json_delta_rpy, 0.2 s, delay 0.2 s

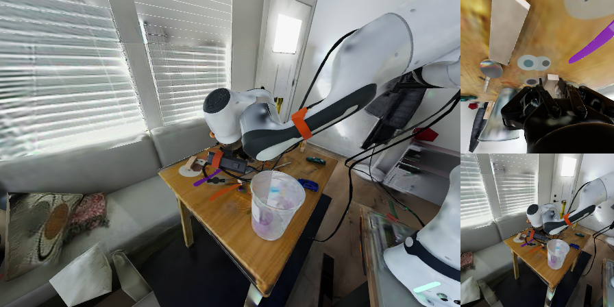R 642 50 19, 11 -56 -82, 98 18 0, 42. Camera 392 505 371, 47 -70 -54, -83 -56 1

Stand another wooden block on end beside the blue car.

{"arm": {"grip": 0.00}}
